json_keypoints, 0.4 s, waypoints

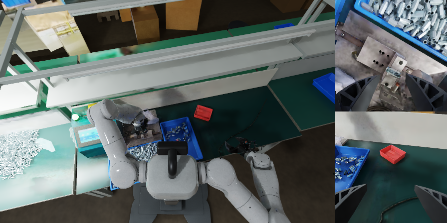R 262 -407 221, 76 33 -56, 39 -92 -1, 80. L 379 231 115, 1 1 -100, -71 71 0, 52. Camera -166 8 1314, 52 2 -85, 1 -100 -1
{"right": {"points": [171.4, -446.4, 288.4, 242.8, -361.0, 221.3, 282.0, -453.0, 220.4]}, "left": {"points": [377.5, 229.9, 234.8, 352.9, 256.3, 114.8, 404.1, 205.3, 114.8]}}

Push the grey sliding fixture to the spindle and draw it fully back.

{"left": {"points": [375.0, 229.7, 233.8, 328.8, 226.6, 113.9, 420.7, 232.7, 113.7]}}
